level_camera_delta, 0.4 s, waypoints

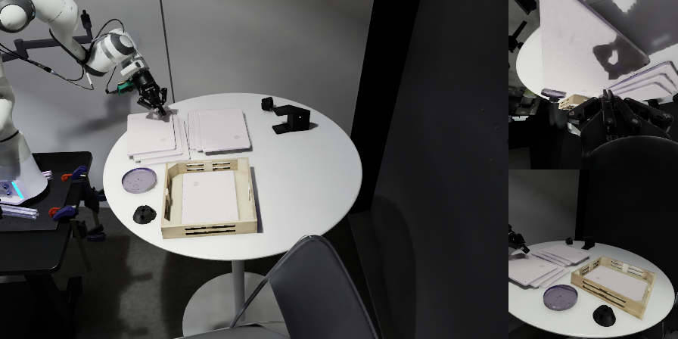R -352 931 1428, 50 71 -51, 72 0 70, 7. Camera 1006, 0 65 76, 100 0 0

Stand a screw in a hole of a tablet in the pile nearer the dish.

R482504323534492538499
